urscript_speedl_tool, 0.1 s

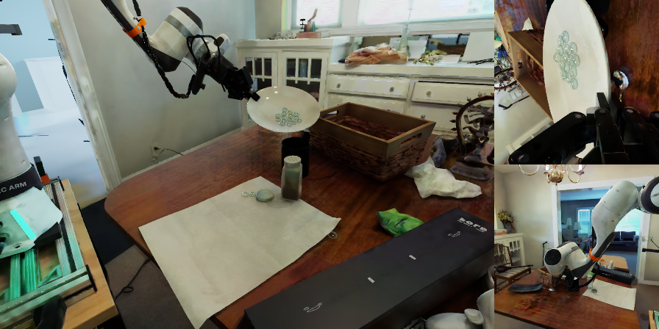R 14 191 827, 74 61 -28, -40 74 55, 8. Camera 382, -3 46 89, 100 6 0

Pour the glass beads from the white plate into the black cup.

speedl(in_tool([-0.005, -0.002, -0.002, 0.00, 0.00, 0.00]), a=5)
rq_move(254)
